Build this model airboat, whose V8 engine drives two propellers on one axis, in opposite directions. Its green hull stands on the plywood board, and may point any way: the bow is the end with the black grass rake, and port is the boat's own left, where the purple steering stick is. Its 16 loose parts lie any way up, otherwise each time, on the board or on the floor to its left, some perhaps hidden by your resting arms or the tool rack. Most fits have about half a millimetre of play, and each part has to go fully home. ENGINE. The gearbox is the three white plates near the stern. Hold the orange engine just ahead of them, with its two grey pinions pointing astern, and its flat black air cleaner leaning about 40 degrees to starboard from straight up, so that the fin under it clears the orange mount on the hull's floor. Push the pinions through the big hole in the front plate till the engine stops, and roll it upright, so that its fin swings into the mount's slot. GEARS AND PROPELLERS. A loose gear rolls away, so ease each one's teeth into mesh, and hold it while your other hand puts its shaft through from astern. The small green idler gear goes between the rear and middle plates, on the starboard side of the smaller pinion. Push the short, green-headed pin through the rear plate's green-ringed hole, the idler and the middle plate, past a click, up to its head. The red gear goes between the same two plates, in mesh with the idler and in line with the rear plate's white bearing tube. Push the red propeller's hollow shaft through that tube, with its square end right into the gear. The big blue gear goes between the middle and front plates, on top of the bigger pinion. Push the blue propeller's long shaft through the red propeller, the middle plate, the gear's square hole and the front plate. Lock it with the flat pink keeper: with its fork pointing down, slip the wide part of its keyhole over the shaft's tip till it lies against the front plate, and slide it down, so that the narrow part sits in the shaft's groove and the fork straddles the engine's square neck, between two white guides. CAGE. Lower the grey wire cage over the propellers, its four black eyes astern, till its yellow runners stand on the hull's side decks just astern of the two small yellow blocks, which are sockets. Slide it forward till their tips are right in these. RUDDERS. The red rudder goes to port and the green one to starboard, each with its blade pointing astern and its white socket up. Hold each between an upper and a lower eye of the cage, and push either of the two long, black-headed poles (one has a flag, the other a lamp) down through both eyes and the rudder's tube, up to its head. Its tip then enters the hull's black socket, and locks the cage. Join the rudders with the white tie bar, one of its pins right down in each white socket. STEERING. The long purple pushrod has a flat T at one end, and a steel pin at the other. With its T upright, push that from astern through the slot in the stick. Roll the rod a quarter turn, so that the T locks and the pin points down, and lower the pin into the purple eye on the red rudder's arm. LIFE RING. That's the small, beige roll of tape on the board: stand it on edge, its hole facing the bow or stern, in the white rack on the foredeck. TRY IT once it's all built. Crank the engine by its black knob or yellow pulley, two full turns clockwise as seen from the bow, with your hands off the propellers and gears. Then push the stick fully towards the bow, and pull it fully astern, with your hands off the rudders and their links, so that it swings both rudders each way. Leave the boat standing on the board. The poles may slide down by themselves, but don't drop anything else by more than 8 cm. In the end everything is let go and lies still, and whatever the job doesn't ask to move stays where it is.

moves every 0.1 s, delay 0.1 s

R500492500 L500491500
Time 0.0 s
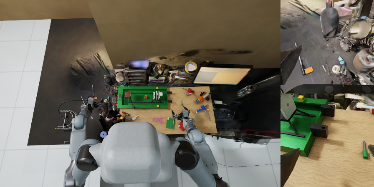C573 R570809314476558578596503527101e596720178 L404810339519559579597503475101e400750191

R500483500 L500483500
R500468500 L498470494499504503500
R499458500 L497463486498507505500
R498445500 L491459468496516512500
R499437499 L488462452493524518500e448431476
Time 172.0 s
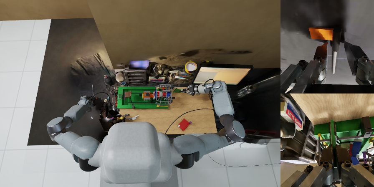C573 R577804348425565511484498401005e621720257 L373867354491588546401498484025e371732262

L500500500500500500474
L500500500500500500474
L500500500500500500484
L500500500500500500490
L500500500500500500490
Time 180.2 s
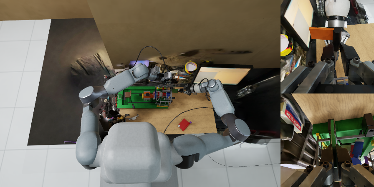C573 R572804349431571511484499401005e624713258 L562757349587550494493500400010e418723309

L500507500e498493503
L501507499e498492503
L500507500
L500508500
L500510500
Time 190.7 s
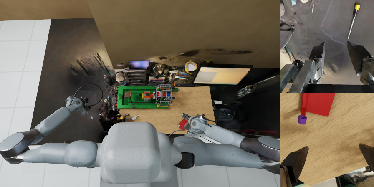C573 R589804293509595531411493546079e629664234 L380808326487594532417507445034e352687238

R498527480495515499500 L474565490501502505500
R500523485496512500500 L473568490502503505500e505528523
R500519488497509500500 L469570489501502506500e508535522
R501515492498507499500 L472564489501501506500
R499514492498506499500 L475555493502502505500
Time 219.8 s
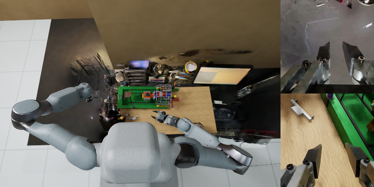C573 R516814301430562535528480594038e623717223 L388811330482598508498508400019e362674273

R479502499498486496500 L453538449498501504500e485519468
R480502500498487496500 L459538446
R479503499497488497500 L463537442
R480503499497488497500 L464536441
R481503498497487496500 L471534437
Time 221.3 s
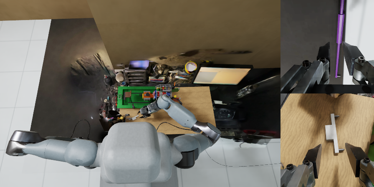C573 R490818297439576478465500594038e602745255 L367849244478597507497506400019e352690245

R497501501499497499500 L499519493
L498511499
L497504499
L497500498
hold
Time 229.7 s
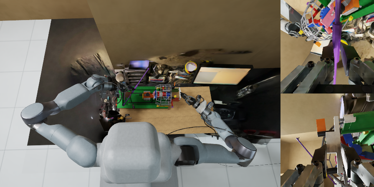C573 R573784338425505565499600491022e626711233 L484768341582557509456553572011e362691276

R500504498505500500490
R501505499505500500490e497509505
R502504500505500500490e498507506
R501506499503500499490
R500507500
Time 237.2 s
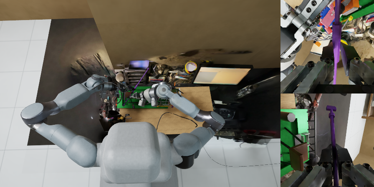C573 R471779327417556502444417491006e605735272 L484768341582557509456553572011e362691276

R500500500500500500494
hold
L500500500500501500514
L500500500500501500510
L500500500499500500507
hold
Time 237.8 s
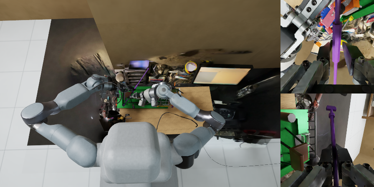C573 R471779327417556502444417491006e605734273 L484768341582556508456554572020e362691276

hold
hold
L497499501
L494498500
R505500498502501501494 L493494500499499500500
R510499496505502502494e517483492 L494491500498499500500
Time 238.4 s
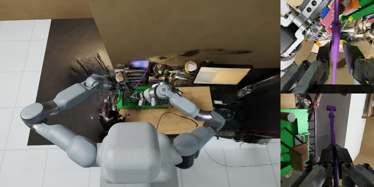C573 R471779327417555503445417491006e607733271 L483767341582557508456554572020e362691276

R519499490508504503494e527477481 L506489502495498500500
R524498486510504503494 L516490505492498501500
R529499479512505505494 L523490506491498501500
R533496478515506507494 L523490508491497501500
R534498475514506506494 L524490507490497501500e516486526
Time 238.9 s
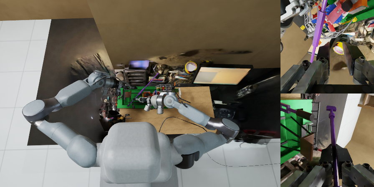C573 R483778323414547521449416479006e619722258 L489763343581559504452562562020e366689281

R532498476513506506494 L526489508490497501500e519482528
R533501477512508507494 L524495504490497503500
R535506478511510507494 L524499499490497502500
R532513480506514509494 L527503490489497502500
R530520485502518512494 L530506485488496502500e520489521
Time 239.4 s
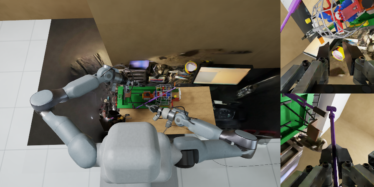C573 R501777314415527546456417466006e627707242 L502760343579561497447571545020e375685293

R521534493498521515494 L532507482488497501500e522488522
R512545500496522518494 L530509482489497502500
R498546507497515515495e471566475 L528509484489497502500
R489544511498507510495e467559478 L527507484489498502500
R490532515500503508495 L523507487491498501500
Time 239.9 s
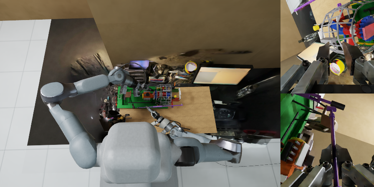C573 R505793314429505570472406479006e620726234 L518763334578562489442578526020e385682303

R492528512500500506495 L520506490493497501500
R494522509500499504495 L516506491493497501500
R495516508500499503495 L515504491494499501500
R497509504 L512504494495499501500e512497508
R499504502 L511503495496499500500
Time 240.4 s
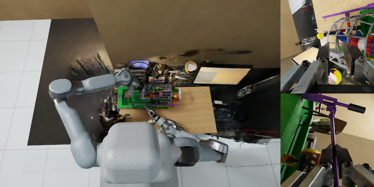C573 R501803318429498570482404479006e610740232 L527765329577562483440579513020e393683308

L509502496497499500500
L508502496497499500500
L504502497
hold
hold
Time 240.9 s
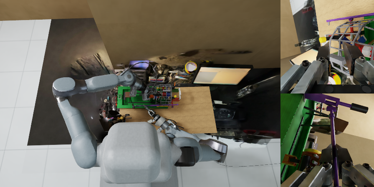C573 R501804319429498570482404479006e609741232 L531766327577561482440579510020e396683310

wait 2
R497500500
R495501500
R494501499
R494501499
R493501499500500498494
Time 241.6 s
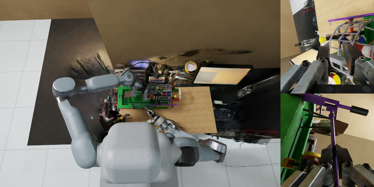C573 R499804319428498570482404479006e609742232 L531766327577561482440579509020e396683310

R494501500
R493498500
R493498501500500499494
R494499501
R494499500500500499494e497503494
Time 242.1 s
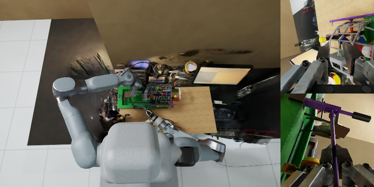C573 R496805318428500570480404479006e608743232 L531766327577561482440579509020e396683310

R493500500e496504493
R494500500500500499494
R494500500
R493499500500500498494
R492498500
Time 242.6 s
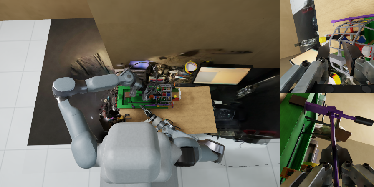C573 R493806318428502569477405479006e606744231 L531766327577561482440579509020e396683310

R492497500
R492498500501500499494e495505494
R492498500e495504493
R493498500
R492498500500500499494
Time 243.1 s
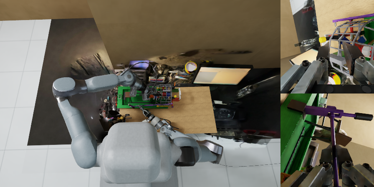C573 R490806318428504570475406479006e605746230 L531766327577561482440579509020e396683310

R494498500
R496497500
R497497500
R496497500
R496497500e496503493
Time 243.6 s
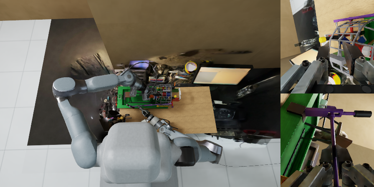C573 R489806319428505570474406479006e604746230 L531766327577561482440579509020e396683310

R496497500e496503493
R496498500500501500494
R496498500
R500500500
R500500500
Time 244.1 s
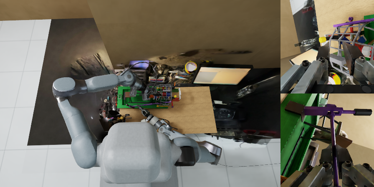C573 R488806319429505570473406479006e603747228 L531766327577561482440579509020e396683310

hold
hold
R500500499495502500494
R500500499490505499494
R500499498483508500494
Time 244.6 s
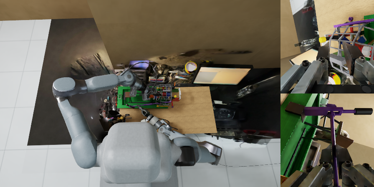C573 R488806319430508571472405484006e603746228 L531766327577561482440579509020e396683310

R500499498479509500495
R498496497477509501495
R498495497477509502495e500498488
R499495497477508503494e499499490
R500497498476507504494
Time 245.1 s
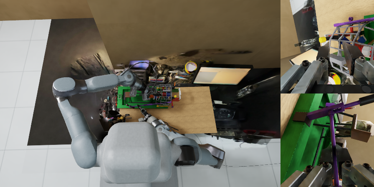C573 R489808319443538573474407527006e605744224 L531766327577561482440579509020e396683310

R500498498476506505494
R501498498476506505494
R503500497476505505494
R505502497476504506493
R507504498476503507493
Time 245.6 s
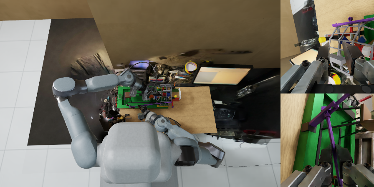C573 R489808317445562556488428568007e605745226 L531766327577561482440579509020e396683310

R508502503477503507494
R510502504478503506494
R510502504478504505494e495506510
R510502503483503503495e495506508
R509502504489502502495
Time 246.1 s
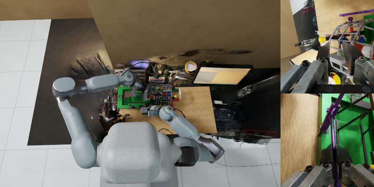C573 R492809315438573529499462593006e604747231 L531766327577561482440579509020e396683310

R507502504495501501495
R505502504
R503501503
R503501502
R503501502
R503501502
R503501502
R503500502
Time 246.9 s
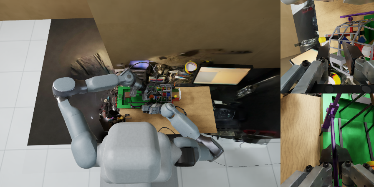C573 R493809315436573524500469595006e603748233 L531766327577561482440579509020e396683310

R502500502
hold
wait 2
R501500500500500503495
R501500500499500507495
R501500500499500505495
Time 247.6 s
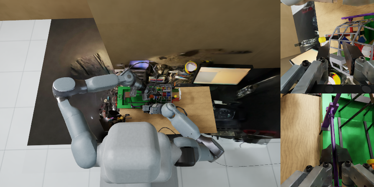C573 R494809316434572524501469595006e603747232 L531766327577561482440579509020e396683310

hold
hold
hold
R498499500501500501495
R498499500501500502495
R498500500500499503495
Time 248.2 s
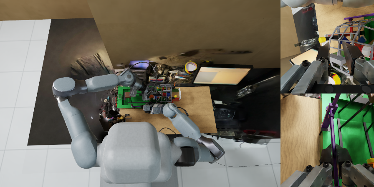C573 R494810316432570524502469595006e604747231 L531766327577561482440579509020e396683310

R498500500500500503495
R499500500500500503495
R499500499
hold
hold
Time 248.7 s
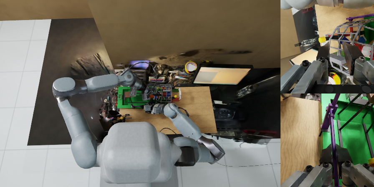C573 R494810316430567524503470595006e604747230 L531766327577561482440579509020e396683310

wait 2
R499500500501500501514
R499500500500500502512
R499500499500500501509
R499501497
R498501496
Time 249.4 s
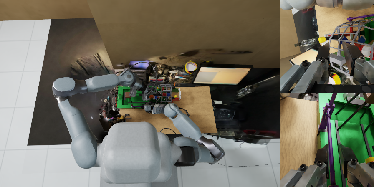C573 R494810317429566525504469595016e604746229 L531766327577561482440579509020e396683310

R498501497
R498500497
R499500498
hold
hold
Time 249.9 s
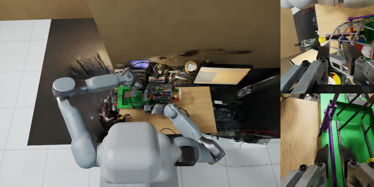C573 R494810316429566525504469595016e604746229 L531766327577561482440579509020e396683310

hold
R505495498 L500501500500500500534
R511490496 L499501500499500500534
R522481494 L498501499500501500524
R529474491 L498500498501501500507
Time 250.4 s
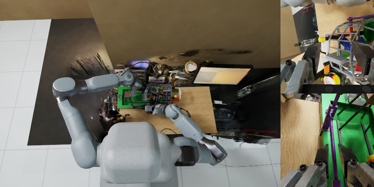C573 R497807314429566524504469595016e607742227 L531766327577561481440579509050e396683310

R540469488501501499500 L492499489505504501500
R548467485501503499500 L487499481508508501500
R555478487500507499500 L479498468513513502500
R558489490500510499500 L472499458517516503500
R553498492500510499500 L471503447521521503500
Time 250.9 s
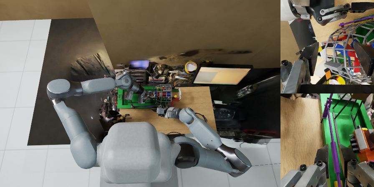C573 R520794308431565530512469594016e621718217 L523767319572567482440574531053e391681307

R545501494500510499500 L472508440523524504500
R534502496499508499500 L479516438523524504500
R525502498499506499500 L485521440524524504500
R514500500 L490527443522524504500
R506501500 L493530445521523504500
